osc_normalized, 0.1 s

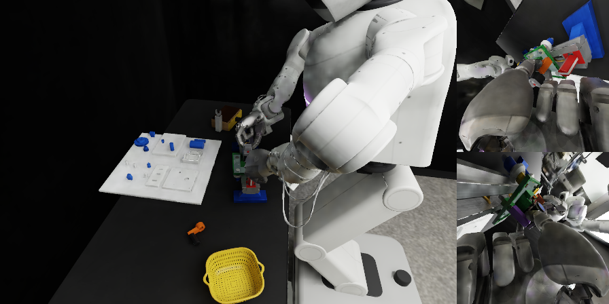R 329 18 125, -15 85 -51, -98 -18 -1, 14, tips -41 -84 194, -41 -104 195, -24 -78 97, -5 -82 92, 16 -87 80. L 279 122 125, -2 -56 -83, 98 15 -12, 14, tips -42 83 193, -42 105 194, -25 77 99, -5 79 94, 14 83 84. Camera 247 833 733, 15 -78 -61, -98 -19 0

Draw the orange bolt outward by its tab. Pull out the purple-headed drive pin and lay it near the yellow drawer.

[0.000, 0.000, 0.000, 0.000, 0.000, 0.000, 1.00, 0.000, 0.000, 0.000, 0.000, 0.000, 0.000, 0.000, 0.000, 0.000, 0.000, 0.000, 0.000, 0.000, 0.000, 0.000, -0.005, 0.024, 0.000, 0.000, 0.000, 0.000, 1.00, 0.000, 0.000, 0.000, 0.000, 0.000, 0.000, 0.000, 0.000, 0.000, 0.000, 0.000, 0.000, 0.000, 0.000, 0.000]
